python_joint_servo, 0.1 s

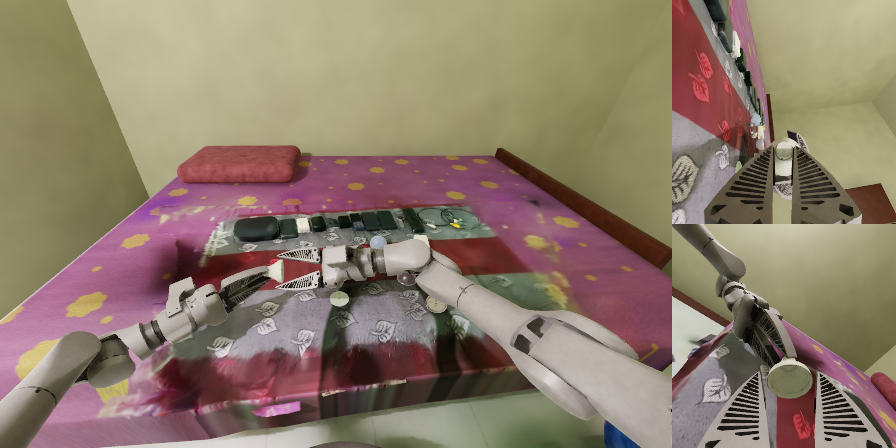R joints -11 -17 -46 -52 5 35 50, 570 164 125, 13 96 -25, 83 4 56, 71. L joints 45 40 1 -63 -86 57 -52, 558 211 124, 62 -78 7, -15 -3 99, 24. Base. Camera 44 24 615, 84 0 -54, 0 -100 0
right.servo_j([-0.184, -0.305, -0.808, -0.915, 0.084, 0.616, 0.875])
right.gripper.move(0.071)
left.servo_j([0.787, 0.690, 0.021, -1.101, -1.497, 0.996, -0.903])
left.gripper.move(0.024)
base.move(0.000, 0.000, 0.000)

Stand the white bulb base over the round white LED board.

right.servo_j([-0.175, -0.298, -0.809, -0.894, 0.084, 0.628, 0.883])
right.gripper.move(0.087)
left.servo_j([0.787, 0.690, 0.020, -1.102, -1.500, 0.996, -0.901])
left.gripper.move(0.020)
